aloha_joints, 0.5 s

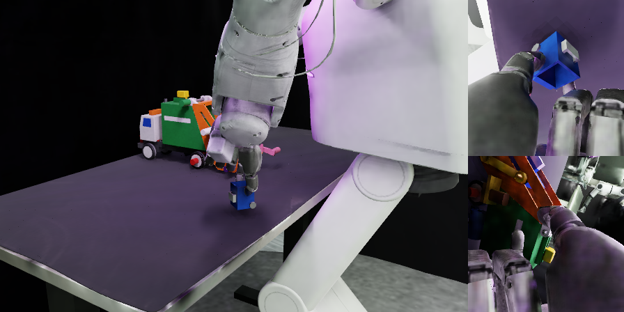R joints 101 -40 -30 70 -40 29 11, 484 -112 183, -49 69 -54, -82 -14 56, 29, tips -40 -76 199, -36 -111 197, -18 -75 99, 1 -78 91, 19 -87 80. L joints 54 -98 -11 130 -147 -10 -6, 210 244 59, 10 -6 -99, 83 -55 11, 35, tips -45 74 198, -44 120 199, -17 75 101, 3 76 93, 21 82 84. Camera -227 922 338, 54 -80 -26, -83 -56 0
[0.944, -1.710, -0.197, 2.276, -2.560, -0.169, -0.105, 0.37, -0.045, 0.074, 0.198, -0.044, 0.120, 0.199, -0.017, 0.075, 0.101, 0.003, 0.076, 0.093, 0.021, 0.082, 0.084, 1.759, -0.700, -0.520, 1.220, -0.701, 0.511, 0.184, 0.30, -0.040, -0.076, 0.199, -0.036, -0.111, 0.197, -0.018, -0.075, 0.099, 0.001, -0.078, 0.091, 0.019, -0.087, 0.080]

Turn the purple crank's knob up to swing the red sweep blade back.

[0.978, -1.672, -0.141, 2.309, -2.560, -0.094, -0.022, 0.00, -0.045, 0.074, 0.198, -0.044, 0.120, 0.199, -0.017, 0.075, 0.101, 0.003, 0.076, 0.093, 0.021, 0.082, 0.084, 1.759, -0.700, -0.520, 1.220, -0.701, 0.511, 0.184, 0.33, -0.039, -0.077, 0.199, -0.035, -0.110, 0.197, -0.018, -0.075, 0.099, 0.001, -0.078, 0.091, 0.019, -0.087, 0.080]
